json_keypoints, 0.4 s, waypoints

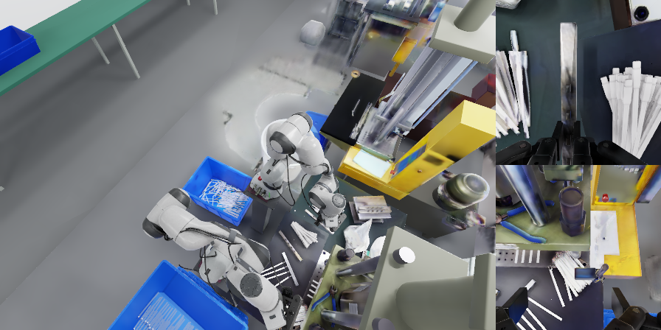R 348 -333 461, 48 0 -88, 2 -100 1, 88. L 352 206 161, -2 1 -100, -22 -98 -1, 14. Camera 191 -369 1555, -26 43 -87, 86 51 0
{"right": {"points": [290.2, -332.8, 565.9, 347.0, -278.6, 460.3, 349.1, -386.8, 461.2]}, "left": {"points": [353.7, 204.6, 281.2, 348.1, 189.4, 161.1, 355.6, 222.5, 161.3]}}

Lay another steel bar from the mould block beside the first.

{"right": {"points": [290.2, -332.9, 565.9, 347.0, -278.5, 460.3, 349.1, -386.8, 461.3]}, "left": {"points": [278.4, 58.9, 267.1, 274.2, 49.9, 147.1, 282.4, 68.2, 147.1]}}
